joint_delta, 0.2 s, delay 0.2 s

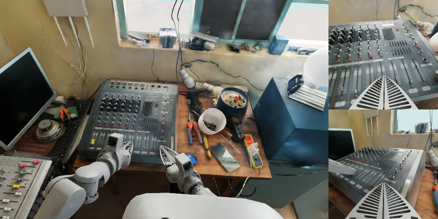R joints -78 -18 -25 -119 2 -13 2, 458 43 117, 80 51 -30, 54 -84 0, 0. L joints 79 29 1 -140 -38 52 19, 472 186 118, 77 -17 -61, -21 -98 1, 0. Camera 1 36 888, 66 1 -75, 5 -100 3

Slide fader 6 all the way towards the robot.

R500500500499501493501500 L503500494491498508502500
